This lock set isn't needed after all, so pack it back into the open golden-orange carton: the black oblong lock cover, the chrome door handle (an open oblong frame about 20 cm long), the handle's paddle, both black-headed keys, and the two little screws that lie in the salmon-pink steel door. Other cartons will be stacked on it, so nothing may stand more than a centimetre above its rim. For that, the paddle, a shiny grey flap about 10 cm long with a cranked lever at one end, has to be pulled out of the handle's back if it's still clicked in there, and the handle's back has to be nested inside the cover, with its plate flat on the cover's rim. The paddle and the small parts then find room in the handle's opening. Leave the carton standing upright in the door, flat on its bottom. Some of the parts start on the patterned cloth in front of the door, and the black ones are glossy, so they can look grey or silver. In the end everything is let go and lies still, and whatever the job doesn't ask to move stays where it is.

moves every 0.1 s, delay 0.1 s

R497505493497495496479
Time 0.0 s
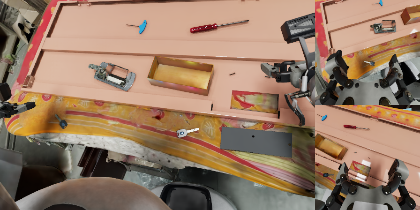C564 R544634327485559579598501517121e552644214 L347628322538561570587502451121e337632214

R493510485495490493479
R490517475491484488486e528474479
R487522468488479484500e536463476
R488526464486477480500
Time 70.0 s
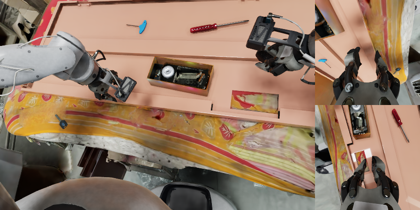C564 R528641329440574530544499590015e577582233 L415655324511599501446507416039e358548282

L431502482502505505500
L431503482502505505500
L431507482502505505500
L432509482503505505500
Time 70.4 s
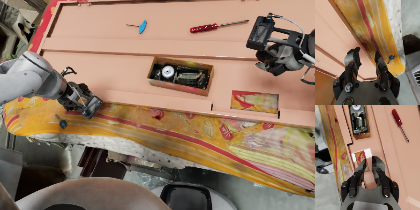C564 R528641329440574530544499590015e577582233 L386656318502600505438505422039e338552267

L434513482503505504500
L435515482502504504500e476508457
L444515484501503504500e486501467
L453512487502503504500
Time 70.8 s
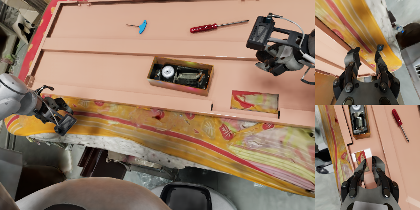C564 R528641329440574530544499590015e577582233 L360662311496600509431504428039e325556251

L467508491501502503500
L478506493500501502500e511477500
L488503498e512479505
L490501496
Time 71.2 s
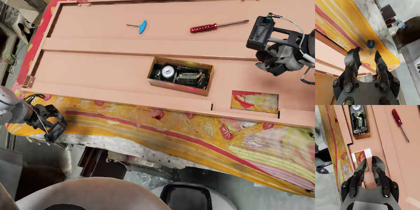C564 R528641329440574530544499590015e577582233 L349664309494599511429504430039e325553246

L497501498
L498501499
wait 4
L498515500
L498530501499500500500
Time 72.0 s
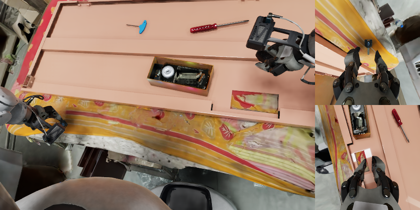C564 R528641329440574530544499590015e577582233 L348666308493599511429502430039e326551248

L499531500e506507525
L499524500e511499524
L497515499
L499510499
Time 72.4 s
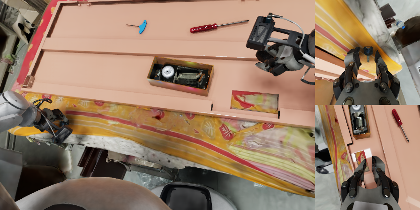C564 R528641329440574530544499590015e577582233 L347676308493599510429502430039e327554254

L501504501500500500494
L501501501500500500494e504497505
L501500501500500500487e504497504
L498500500500500501487
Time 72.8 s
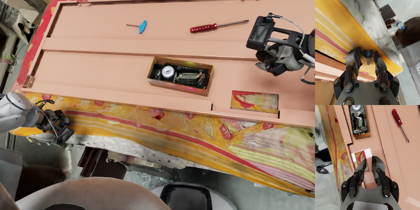C564 R528641329440574530544499590015e577582233 L347677308493599510429502430033e328555256

L499500499500500501487
L499500499499500500487
L500500499499500500487
L499500500500500500494
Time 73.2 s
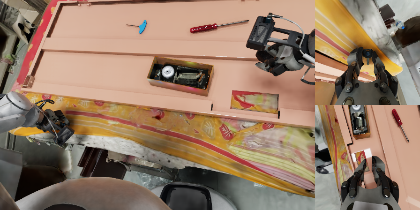C564 R528641329440574530544499590015e577582233 L347677308493599509429502430024e329554256

L500500500500500500494
L500486500500500500494
L500472500500500500504
L505454503
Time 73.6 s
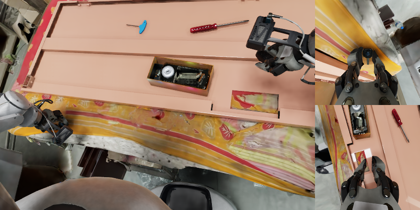C564 R528641329440574530544499590015e577582233 L347674308493599509429501430024e330551255

L509443503e524454484
L530452509500497498500e529461498
L546465512498495498500
L562485513497496496500
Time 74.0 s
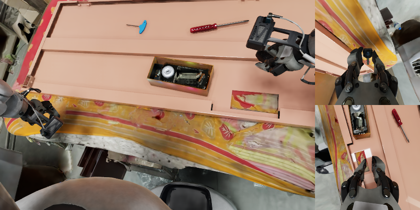C564 R528641329440574530544499590015e577582233 L355656310495600507432502427024e338538253

L568496515498496496500e535491537
L569502513497495496500e545490541
L568502513497496497500
L569503514497495496500
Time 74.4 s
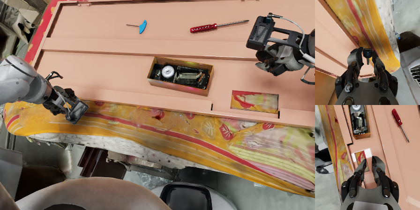C564 R528641329440574530544499590015e577582233 L382653315501600503439503421024e351535265

L569503514497495495500
L569503514497495495500
L569502514497495496500
L569502514497495496500
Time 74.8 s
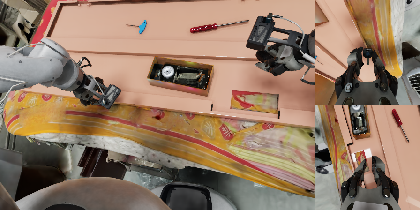C564 R528641329440574530544499590015e577582233 L410654321508600499447503415024e368536278

L569503513497495496500
L569503513497495496500e537521520
L570502513497495495500e535525519
L571502513496495494500
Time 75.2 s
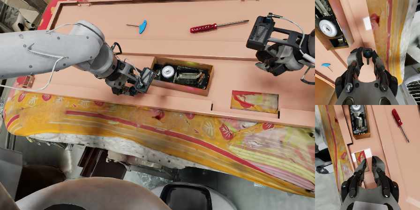C564 R528641329440574530544499590015e577582233 L437655327514599496455502411024e386542285

L570503513497495495500
L569503513497494495500
L567502512497495495500e535538510
L557502511498496496500e527539509
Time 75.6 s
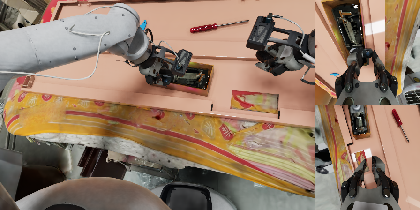C564 R528641329440574530544499590015e577582233 L465655333521598493463501407024e403553290

L550502507497496496500
L535502504498497497500
L524501503499498498500e510522502
L511501501e501514503
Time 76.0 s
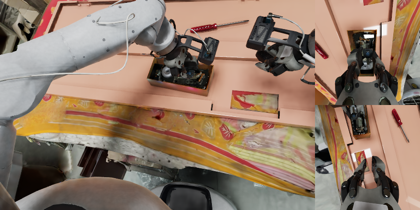C564 R528641329440574530544499590015e577582233 L481656336525596492468500405024e412564291

L506500498
hold
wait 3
L500506499498500495500
L500513499497500490500
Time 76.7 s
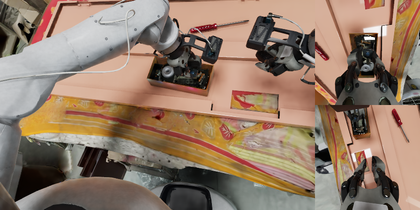C564 R528641329440574530544499590015e577582233 L484656336527596491469500405024e412568292

L497520499496500489500
L496521498496500489500
L496518499497500494500e484518507
L495514499e491515504
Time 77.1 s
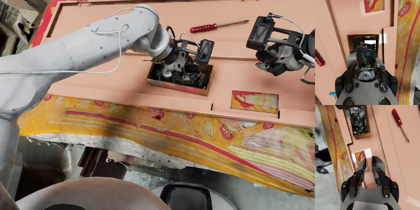C564 R528641329440574530544499590015e577582233 L483662336540591487468501405024e405572295

L500506499
hold
hold
hold
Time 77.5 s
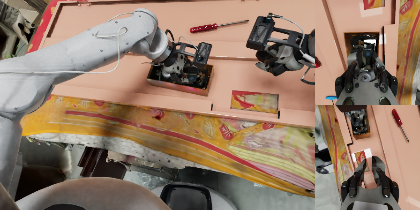C564 R528641329440574530544499590015e577582233 L482665336541590486468500405024e403576296

hold
L500500500500500499514
L500500500500500499509
L500500500500499500505
hold
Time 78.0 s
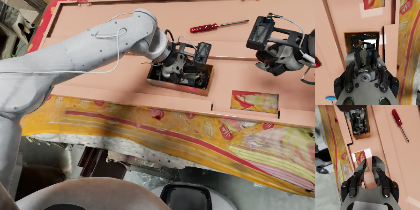C564 R528641329440574530544499590015e577582233 L482665336542590486468500405033e403576296

hold
hold
L500485500
L499471500
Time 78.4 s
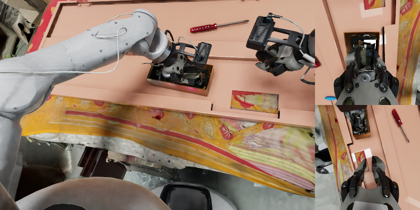C564 R528641329440574530544499590015e577582233 L482665336542590486469500405033e401574296

L480460498499501496500
L461458494498501493500
L453466494498499492500e434481498
L458473492498500492500e438492495
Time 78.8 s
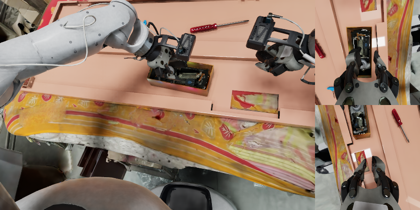C564 R528641329440574530544499590015e577582233 L472651334547587484468500405033e389565296

L470483493498500494500
L480488496498500496500
L492493497
L497497500
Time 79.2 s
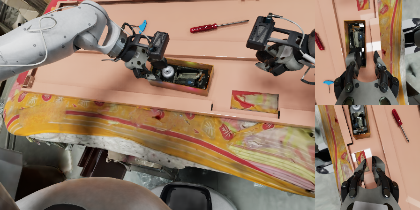C564 R528641329440574530544499590015e577582233 L461644332553583482469500405033e373563294

hold
hold
hold
hold
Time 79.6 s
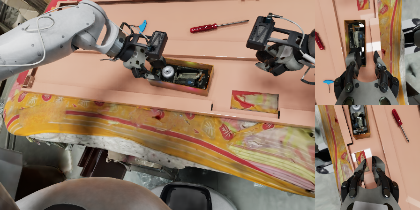C564 R528641329440574530544499590015e577582233 L460644332553583482469500405033e372563294

hold
hold
hold
hold
